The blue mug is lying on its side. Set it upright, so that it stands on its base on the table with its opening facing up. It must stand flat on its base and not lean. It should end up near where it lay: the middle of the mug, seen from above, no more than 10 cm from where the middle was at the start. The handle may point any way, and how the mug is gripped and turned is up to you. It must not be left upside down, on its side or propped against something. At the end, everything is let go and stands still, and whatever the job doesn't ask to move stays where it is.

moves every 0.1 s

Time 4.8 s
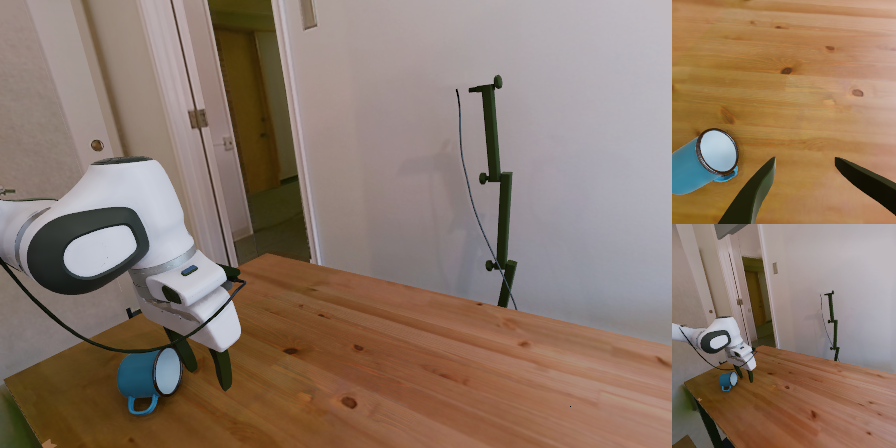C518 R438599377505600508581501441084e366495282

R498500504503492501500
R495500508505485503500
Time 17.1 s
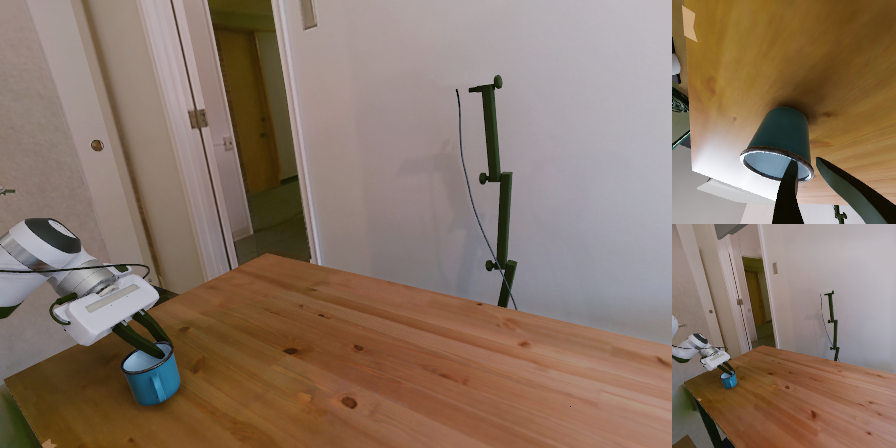C518 R405607410567572481508518598030e376499319

R497481502500500500515
R494459503500500500515
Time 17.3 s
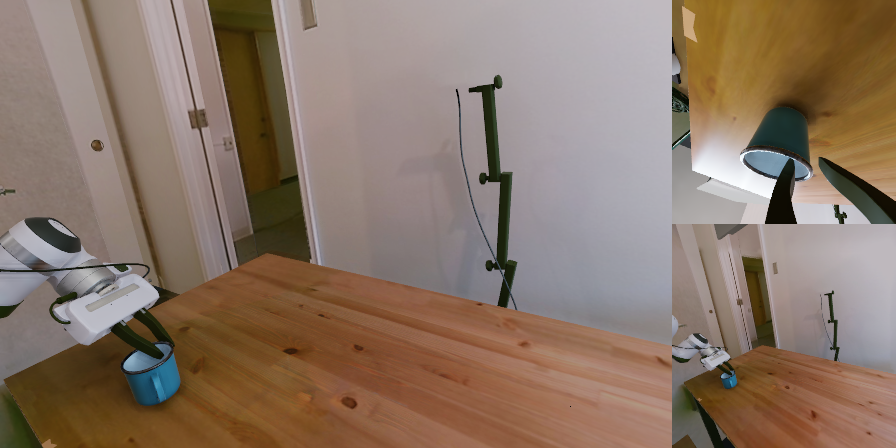C518 R405605410567572481509518598040e376499319

R486441504500500501540
R479431503500500502540
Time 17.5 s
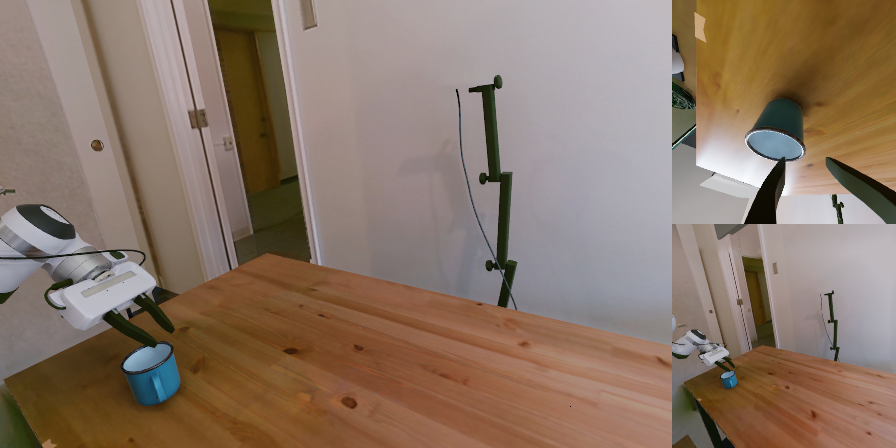C518 R404597412568571481509517598067e376498318

R481448498499500503526
R485470494498499504507
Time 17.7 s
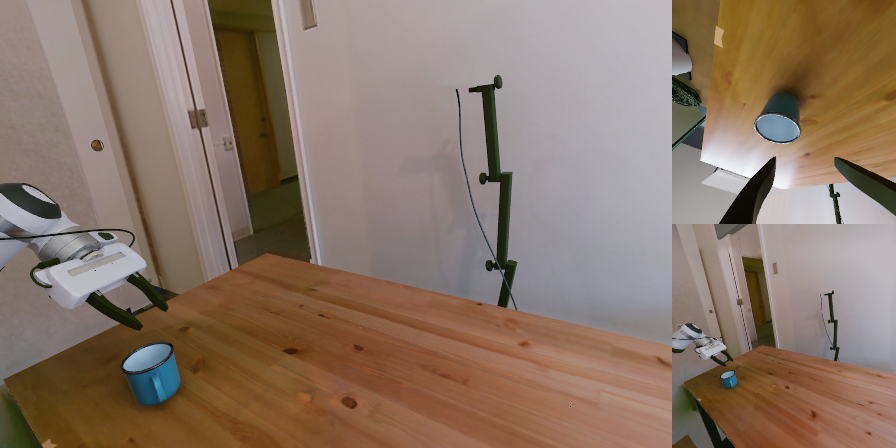C518 R401588414569571482509515598083e375498315

R492490492497499504500
R496500491497500504500
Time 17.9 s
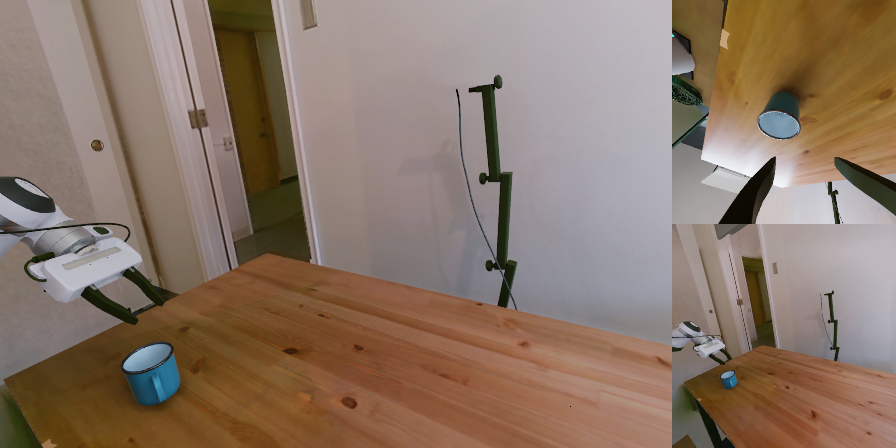C518 R401586414569571483509515598084e375497314

R497502492497500504500
R497502492497500504500
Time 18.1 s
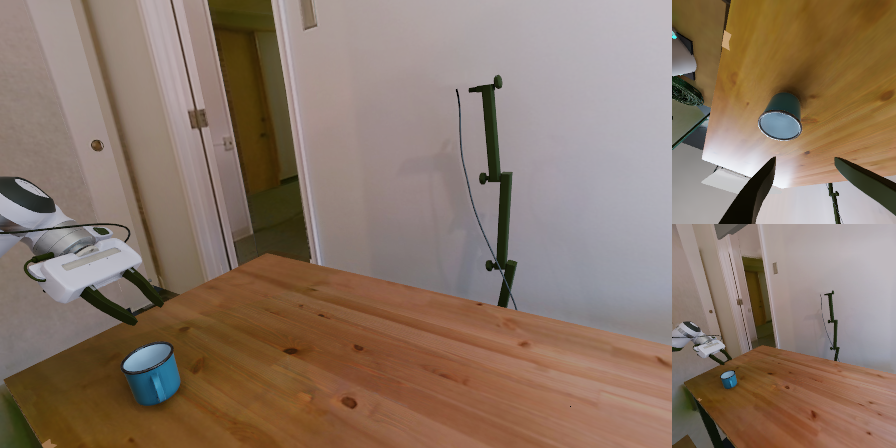C518 R400587413568571482509517598084e375497314

R498501493498500503500
R499500495
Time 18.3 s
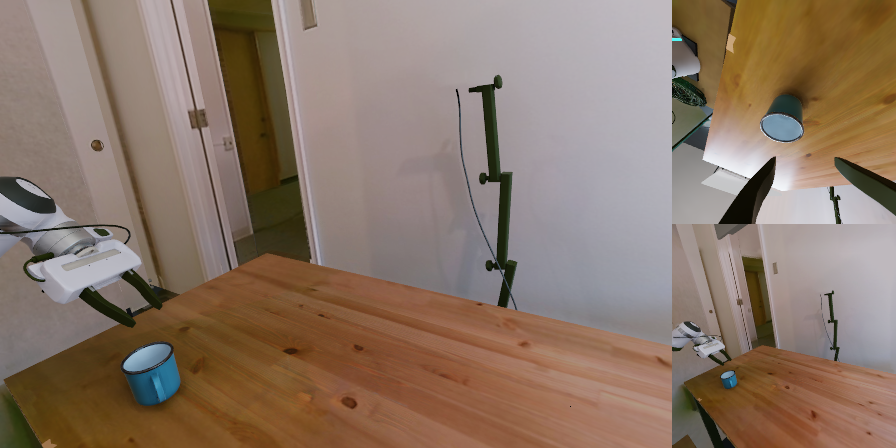C518 R400587412567572481509518598084e375497314

R500499496
R500498497
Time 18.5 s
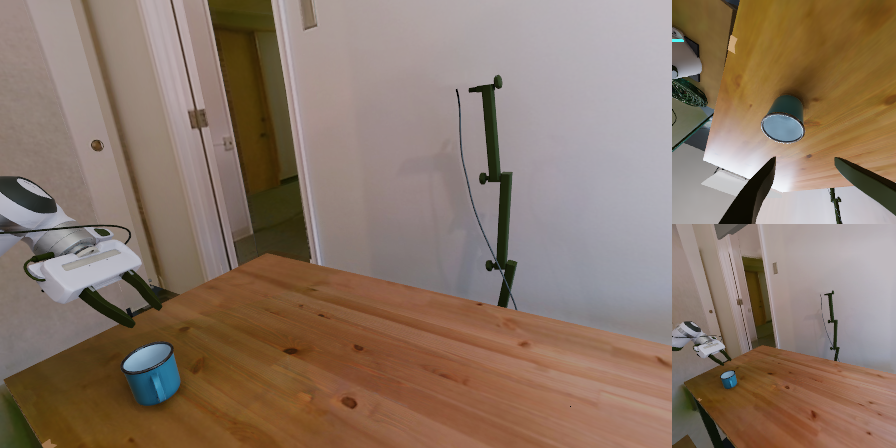C518 R400587412566572481509518598084e375497314

R500498498
R500499498
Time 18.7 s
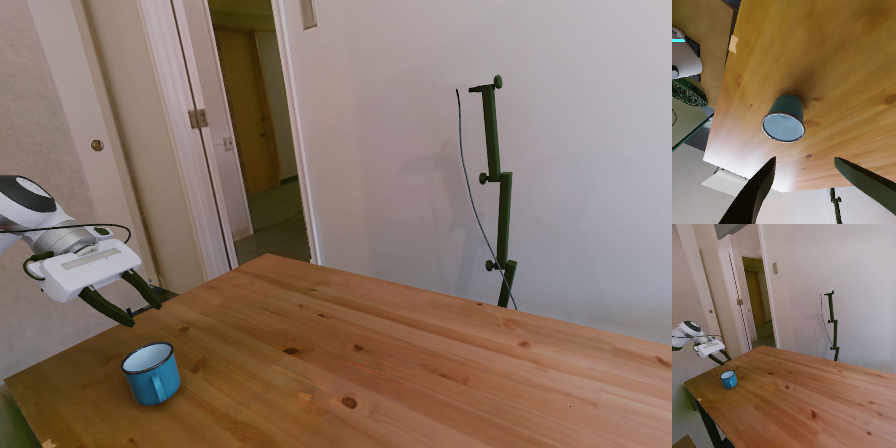C518 R400587412566572481509518598084e375497314

hold
hold
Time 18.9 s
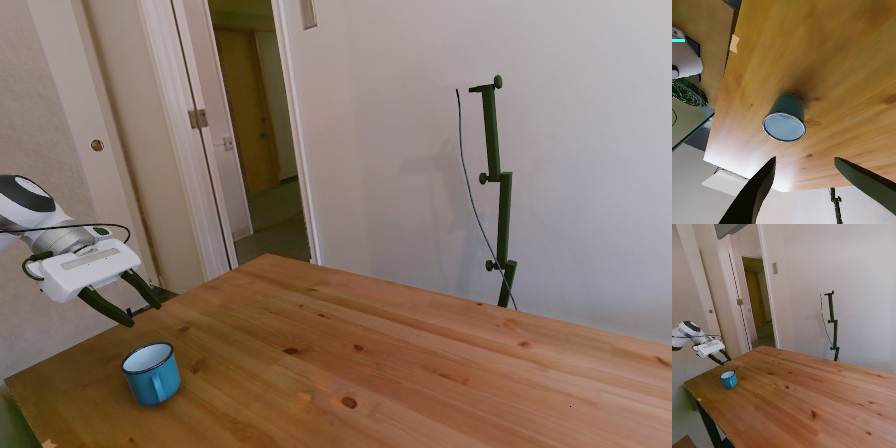C518 R400586411566572481509518598084e375497313

hold
hold
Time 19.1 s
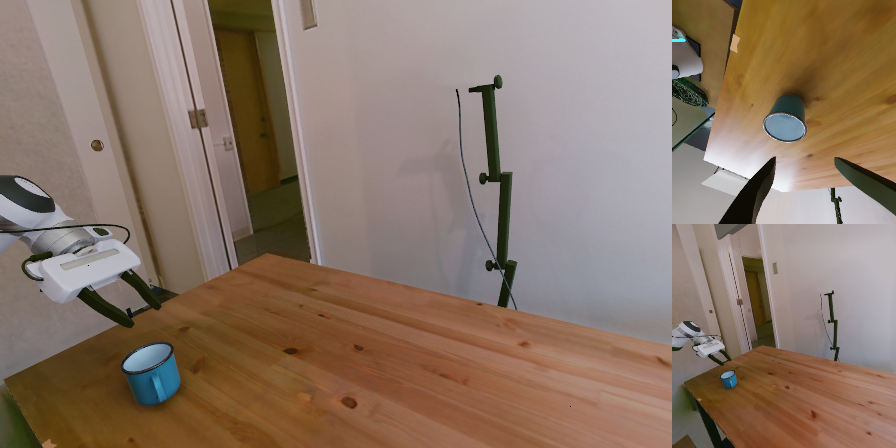C518 R400587411566572481508518598084e375497313

hold
hold
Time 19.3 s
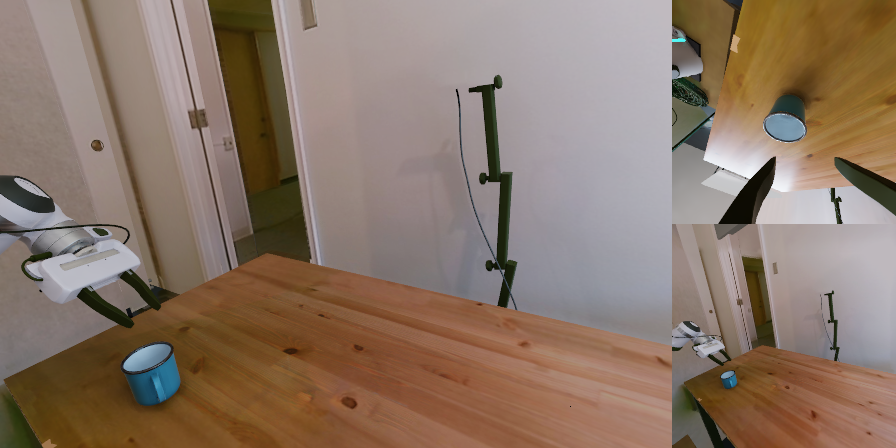C518 R400587411566572481508518598084e375497313

hold
hold
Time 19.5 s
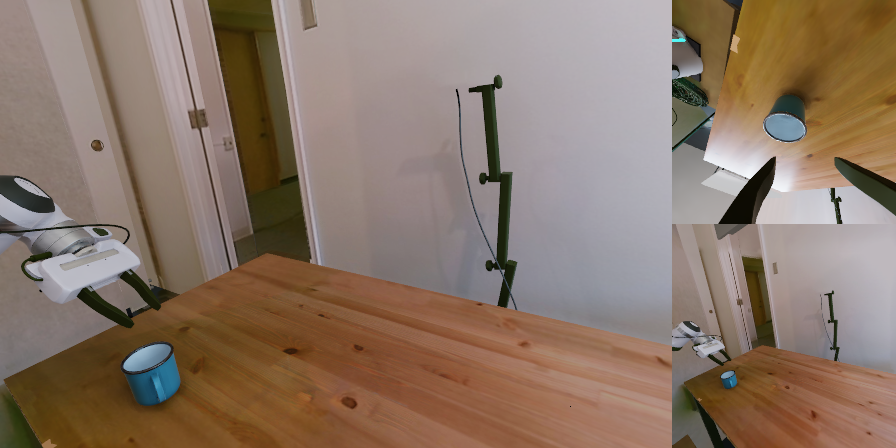C518 R400587411566572481508518598084e375497313

hold
hold
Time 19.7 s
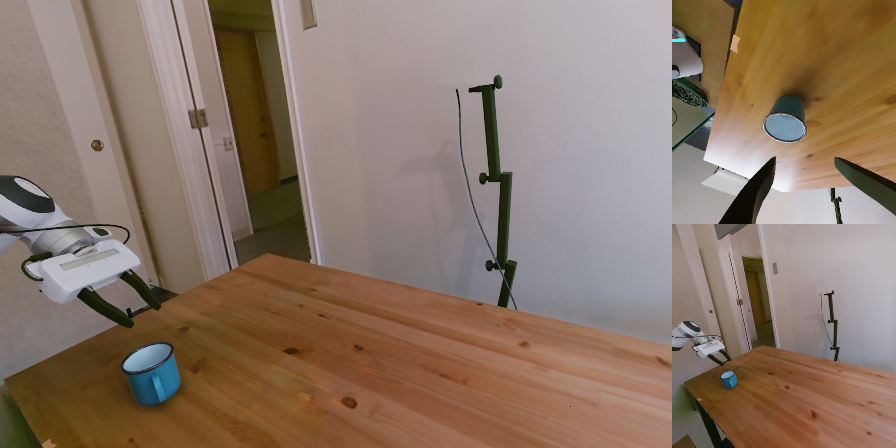C518 R400587411566572481508518598084e375497313

hold
hold
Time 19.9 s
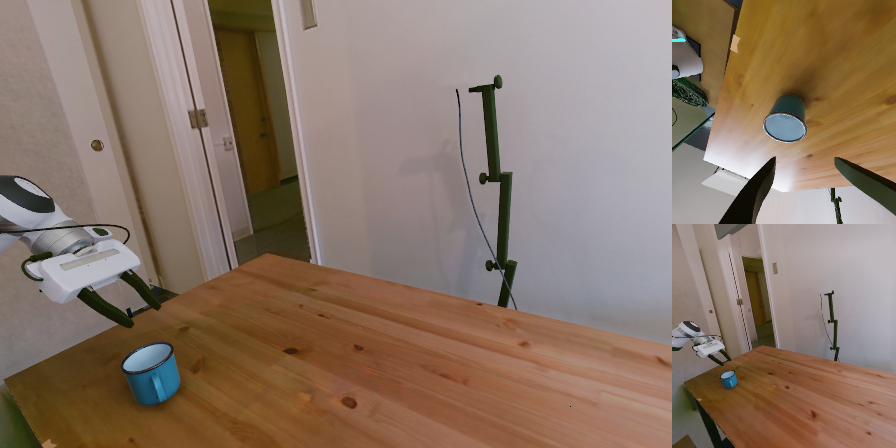C518 R400587411566572481508518598084e375497313

hold
hold
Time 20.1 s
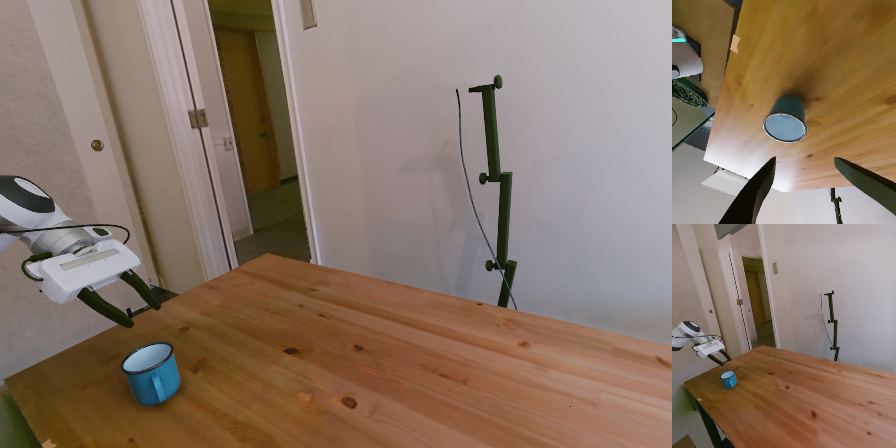C518 R400587411566572481508518598084e375497313

done
